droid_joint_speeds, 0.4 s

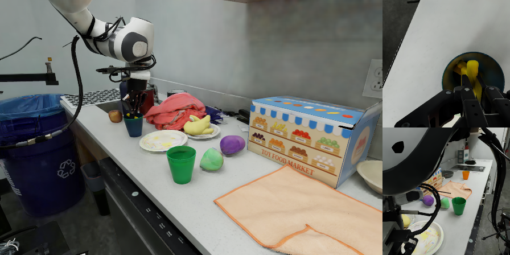R joints 28 26 5 -97 15 123 94, 544 404 87, -10 22 -97, 94 35 -2, 12. Camera 163 -340 351, 63 68 -37, 73 -69 -2

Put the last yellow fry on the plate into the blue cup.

[0.00, 0.04, 0.00, -0.02, 0.01, 0.06, -0.01, 1.00]
